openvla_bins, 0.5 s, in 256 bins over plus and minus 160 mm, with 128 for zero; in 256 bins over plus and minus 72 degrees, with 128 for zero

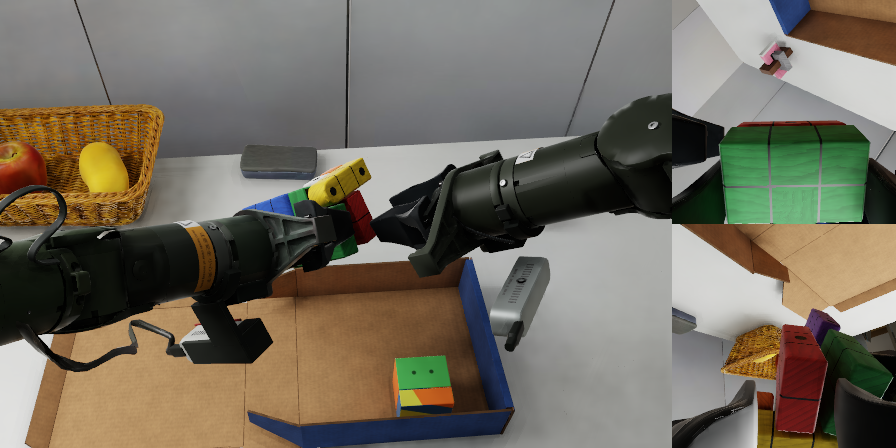R 57 2 559, -71 20 68, -50 54 -68, 34. L -20 14 567, 67 -12 73, -71 19 68, 71. Camera 652, 0 -66 -75

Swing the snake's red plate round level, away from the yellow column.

122 129 131 124 129 133 80 128 128 128 128 128 128 140
